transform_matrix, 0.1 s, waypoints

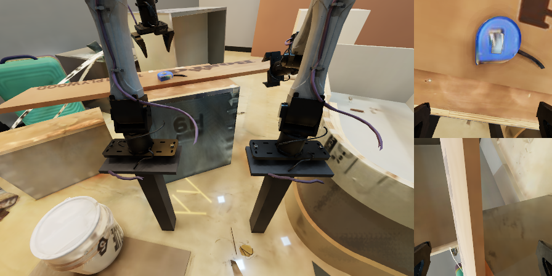R 459 -238 548, 85 33 -42, -40 -14 -91, 89. L 370 224 657, 15 1 -99, 60 -80 8, 88. Camera -329 4 802, 77 3 -64, 3 -100 -1
right matrix: 0.358 -0.396 0.846 0.459 -0.934 -0.139 0.331 -0.238 -0.014 -0.908 -0.419 0.548; gripper: 0.089
left matrix: 0.789 0.596 0.149 0.370 0.602 -0.798 0.009 0.224 0.125 0.083 -0.989 0.657; gripper: 0.088

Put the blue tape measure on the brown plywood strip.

done
